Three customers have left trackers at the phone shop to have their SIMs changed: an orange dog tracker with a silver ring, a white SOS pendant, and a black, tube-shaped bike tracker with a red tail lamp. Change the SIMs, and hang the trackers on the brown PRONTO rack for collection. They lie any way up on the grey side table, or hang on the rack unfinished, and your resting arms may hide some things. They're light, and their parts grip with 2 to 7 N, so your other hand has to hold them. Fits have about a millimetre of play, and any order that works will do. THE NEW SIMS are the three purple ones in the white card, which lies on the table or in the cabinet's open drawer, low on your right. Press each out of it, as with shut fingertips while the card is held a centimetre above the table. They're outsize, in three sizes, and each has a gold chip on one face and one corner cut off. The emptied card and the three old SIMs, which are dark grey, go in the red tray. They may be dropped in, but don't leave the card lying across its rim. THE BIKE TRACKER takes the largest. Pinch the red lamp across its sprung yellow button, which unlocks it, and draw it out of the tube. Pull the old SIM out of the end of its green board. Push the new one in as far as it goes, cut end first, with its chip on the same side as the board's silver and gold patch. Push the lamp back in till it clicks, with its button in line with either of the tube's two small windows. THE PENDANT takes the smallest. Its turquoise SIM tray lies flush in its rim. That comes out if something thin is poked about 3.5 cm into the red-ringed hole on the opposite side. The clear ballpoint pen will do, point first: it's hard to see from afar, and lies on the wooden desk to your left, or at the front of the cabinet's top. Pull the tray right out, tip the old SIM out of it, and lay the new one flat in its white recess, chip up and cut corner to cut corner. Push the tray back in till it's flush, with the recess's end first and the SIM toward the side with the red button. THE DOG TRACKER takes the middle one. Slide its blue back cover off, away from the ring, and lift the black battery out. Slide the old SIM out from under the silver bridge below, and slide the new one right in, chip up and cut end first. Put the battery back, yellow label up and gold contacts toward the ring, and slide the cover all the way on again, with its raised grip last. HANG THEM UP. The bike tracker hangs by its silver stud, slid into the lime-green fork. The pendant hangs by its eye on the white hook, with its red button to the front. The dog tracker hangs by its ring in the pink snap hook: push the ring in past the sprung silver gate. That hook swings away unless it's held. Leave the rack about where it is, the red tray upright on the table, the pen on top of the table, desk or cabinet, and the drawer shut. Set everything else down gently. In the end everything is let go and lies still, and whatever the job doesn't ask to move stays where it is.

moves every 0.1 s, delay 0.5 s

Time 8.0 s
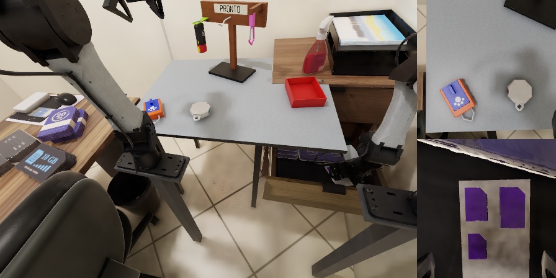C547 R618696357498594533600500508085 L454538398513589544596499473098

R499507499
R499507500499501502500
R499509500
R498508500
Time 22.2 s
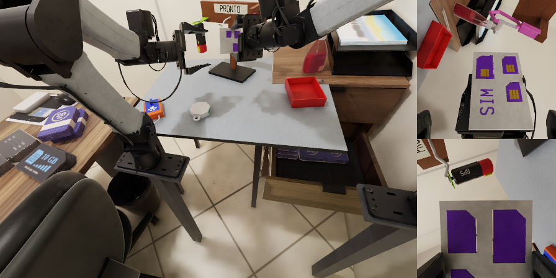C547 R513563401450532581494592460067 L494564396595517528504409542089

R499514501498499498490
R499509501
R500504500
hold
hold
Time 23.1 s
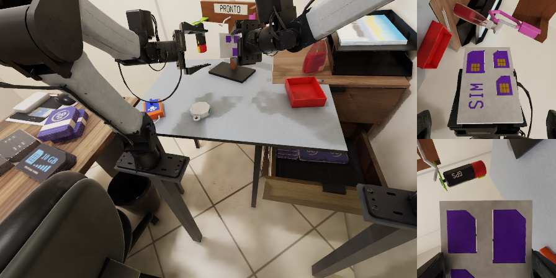C547 R513566401451534580495591458067 L494564396595517528504409542089

L510489509505504503500
L507491509505503502500
L503496506503501501500
L501500502
L500501498500500500500
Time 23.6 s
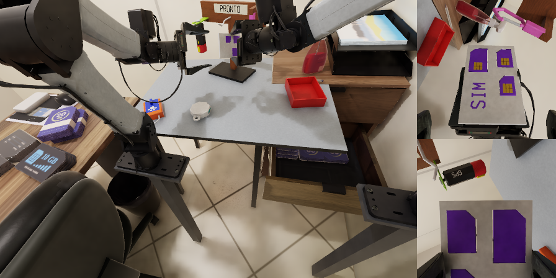C547 R513566401450534580496591458067 L495564396595518525506410544089

L500502496
L500502497
L500501498
hold
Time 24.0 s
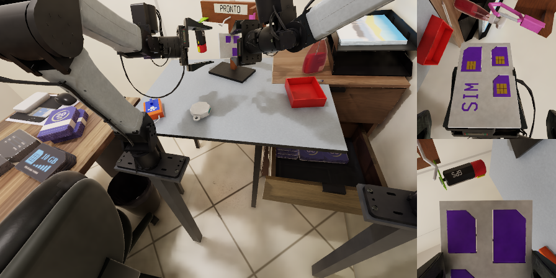C547 R513566401450534580496591459067 L497562396595519523508409541089

hold
L506501498
L511500497
L512501496
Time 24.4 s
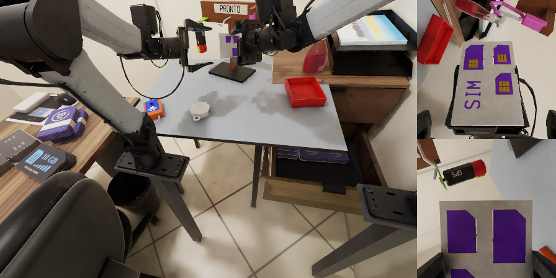C547 R513566401450534580496591459067 L497562396595519523508409541089

L510501499498497501500
L508502501498496501500
L507502502499496501500
L507502502499496501500
L507502501499496501500
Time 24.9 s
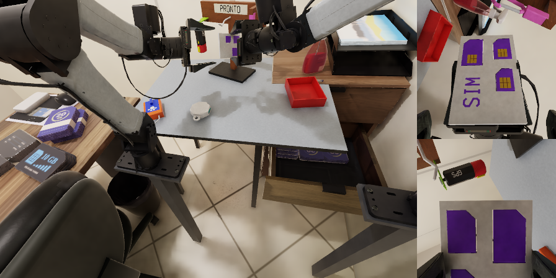C547 R513566401450534580496591459067 L499562394596518521508409540089

L506502502499497501500
L503502503498497501500
L500503504499497501500
L500502505499497501500
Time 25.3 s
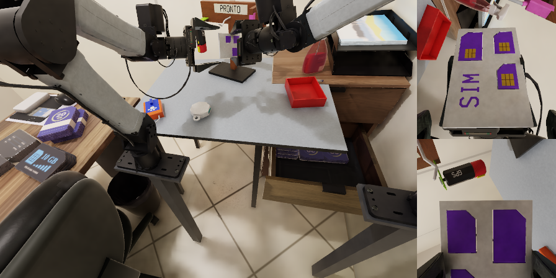C547 R513566401450534580496591459067 L503562393596518521508409540089

L500502504
L500502504
L500502503
L500502502
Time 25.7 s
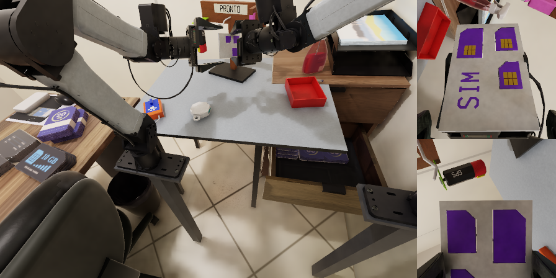C547 R513566401450534580496591459067 L505561392596518521508409540089

L500501501
hold
hold
hold
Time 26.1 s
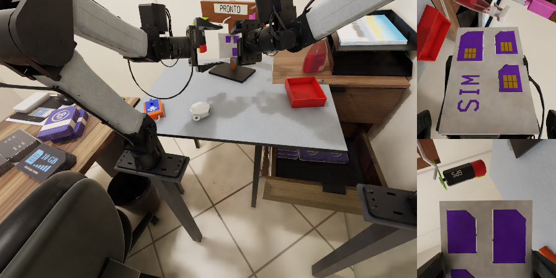C547 R513566401450534580496591459067 L505562393596518523508409541089

L500501500500500500460
L500501500500500500460
L500500500500500500460
L500500500500500500460
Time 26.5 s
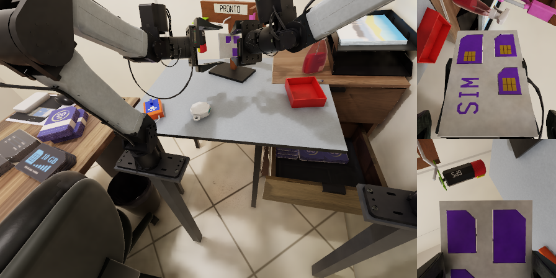C547 R513567401450534580496591458067 L504562393595519524508409541089

L500500500500500500460
L500500500500500500460
hold
hold
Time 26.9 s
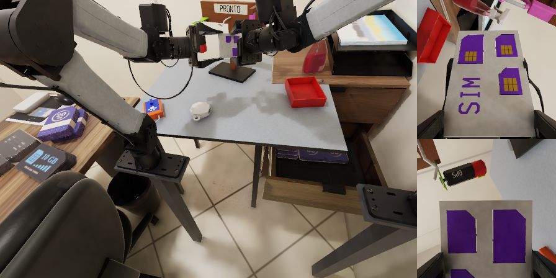C547 R513566401451534580496591459067 L504562393595519524508409541067

hold
hold
R500500500500500500518
R500500500500500500518
R500500500500500500515
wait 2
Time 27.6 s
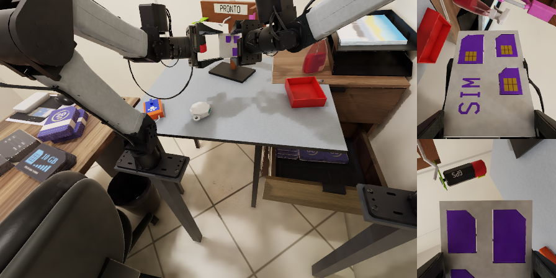C547 R513566401451534580496591459067 L504562393595519524508409541067

hold
R508498487
R515495474499500499500
R515491474
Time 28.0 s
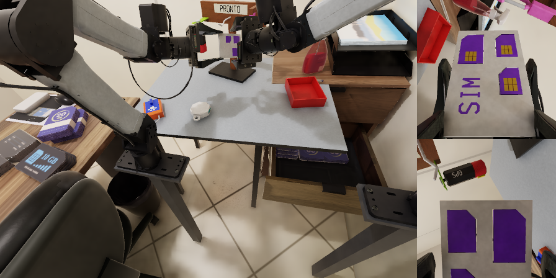C547 R513566401451534580496591459084 L504562393595519524508409541067

R513477476
R512478476503500502500
R506485484
R499490494
R496495499 L493504490506501506490
R497496500 L486508480512502512490
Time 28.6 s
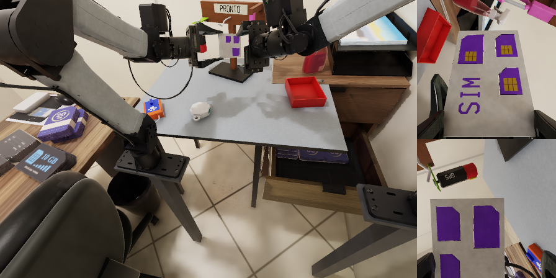C547 R517567395451537579497590457084 L504562393595519524508409541067

R497495500 L483504475521503515490
R497495500 L483497477529504515490
R497495500 L486501480531504516490
R497495500 L489505482530504517490
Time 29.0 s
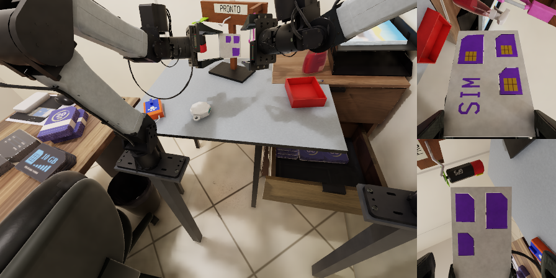C547 R520564391450535580496591458084 L504563393595520524509410543067

R497494500 L493510483528504518490
R498494501 L496513483527504519490
R502480505499498497460 L497516486525503517490
R506466509498496494460 L497517490522501516490
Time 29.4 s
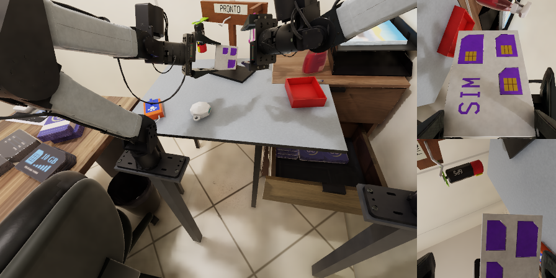C547 R520564391450535579497591458084 L500566383592532522524409533067

R508450512500494494460 L498517492519500515490
R507458510498492492460 L501520490520499515490
R507475507494490489467 L504523488522499516490
R505491501491488487490 L506528488522497517490
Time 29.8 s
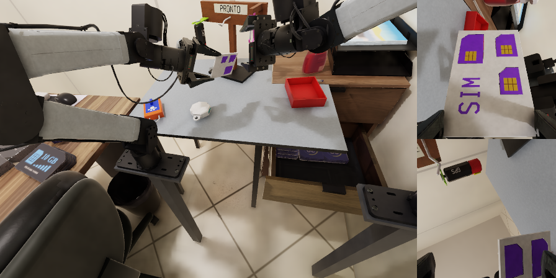C547 R519564390451537579498590456073 L499569375587542526541409509067

R504504501490487485500 L507529492522495517490
R502510503493490490500 L501520502516492512490
R503520502492490490500 L499522506517491514490
R507528499490490487500 L502525505519493516490
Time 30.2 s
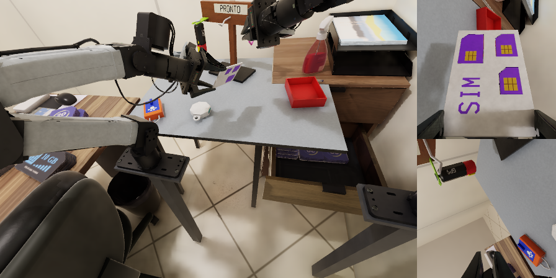C547 R520556392452550572511585448006 L501575368582549529553416489067

R509536499488489485500 L506530501521495519490
R509539499488488485500 L506530504523494520490
R511541501488489484500 L512516510525494517490
R512540503489489483500 L517505514527494514490
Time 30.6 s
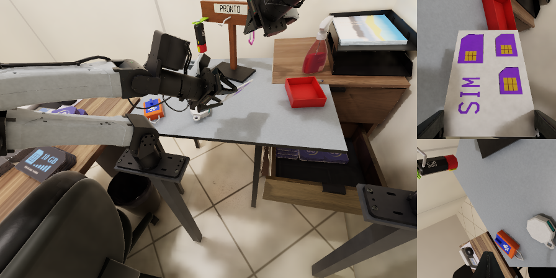C547 R522555390454565561529576441000 L505584360577554534563428471067

R505540500490487483500 L518501518527495514490
R499540496489486483500 L521496519527496513490
R498541496489486483500 L523498523527497514490
R499541498489486483500 L525501525526498515490
